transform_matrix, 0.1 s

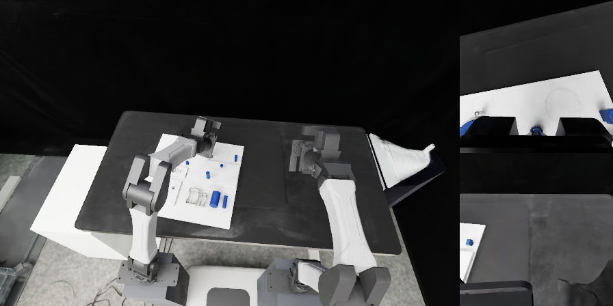R 332 -250 207, 72 1 -69, 1 -100 -1, 72. L 471 95 36, 58 -19 -79, -32 -95 -1, 12. Camera -118 -5 913, 56 1 -83, 5 -100 3
right matrix: 0.693 0.005 0.721 0.332 -0.001 -1.000 0.008 -0.250 0.721 -0.006 -0.693 0.207; gripper: 0.072
left matrix: 0.748 -0.321 0.581 0.471 -0.258 -0.947 -0.191 0.095 0.612 -0.007 -0.791 0.036; gripper: 0.012

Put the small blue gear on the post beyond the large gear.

right matrix: 0.694 0.005 0.720 0.332 -0.001 -1.000 0.008 -0.250 0.720 -0.006 -0.694 0.207
left matrix: 0.753 -0.316 0.577 0.469 -0.255 -0.949 -0.186 0.098 0.606 -0.007 -0.795 0.071; gripper: 0.000
